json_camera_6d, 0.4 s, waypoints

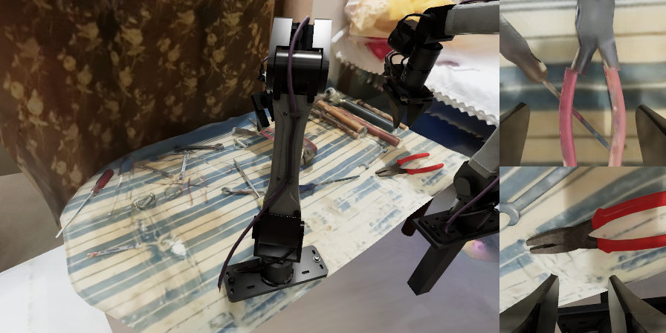R 409 -120 778, -1 67 74, 99 -7 8, 34. L 62 -136 921, -41 15 90, 84 -32 43, 74. Camera 523, 0 -78 -63
{"right": {"position": [0.409, -0.120, 0.778], "rotation": [-0.102, -0.738, 0.667, 0.995, -0.069, 0.076], "gripper": 0.034}, "left": {"position": [0.062, -0.136, 0.921], "rotation": [-0.353, -0.936, 0.002, 0.843, -0.317, 0.434], "gripper": 0.074}}

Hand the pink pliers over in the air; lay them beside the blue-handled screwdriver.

{"right": {"position": [0.409, -0.120, 0.778], "rotation": [-0.102, -0.739, 0.666, 0.995, -0.068, 0.077], "gripper": 0.034}, "left": {"position": [0.066, -0.120, 0.939], "rotation": [-0.359, -0.933, 0.015, 0.848, -0.320, 0.422], "gripper": 0.075}}
